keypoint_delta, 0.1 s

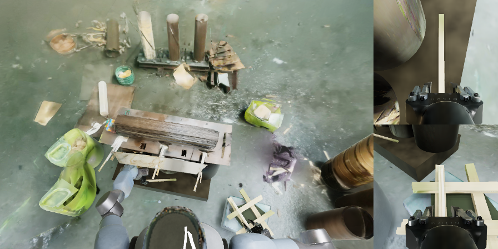R 381 1505 130, -31 77 56, 87 0 48, 40. L -284 1592 429, 25 96 8, 4 7 -100, 42. Camera 1736, 0 87 49, 100 0 0

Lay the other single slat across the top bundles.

R500500500496501497504501502 L503505499502499503501501494
